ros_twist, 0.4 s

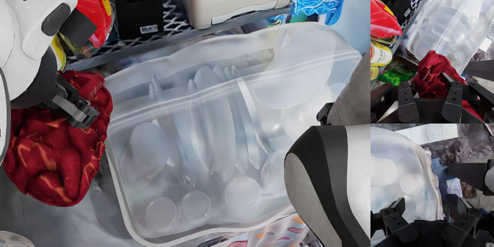R 326 -232 304, -2 -1 -100, -100 -1 2, 85. L 397 122 481, 21 -19 -96, -72 -70 -3, 34. Camera 131 7 983, 40 -4 -92, -10 -99 0

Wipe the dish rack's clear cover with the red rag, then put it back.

right_twist: {linear: {x: 0.000, y: 0.000, z: 0.000}, angular: {x: 0.00, y: 0.00, z: 0.00}}
right_gripper: {position: 0.085}
left_twist: {linear: {x: 0.070, y: -0.091, z: 0.002}, angular: {x: -0.02, y: 0.01, z: -0.15}}
left_gripper: {position: 0.000}
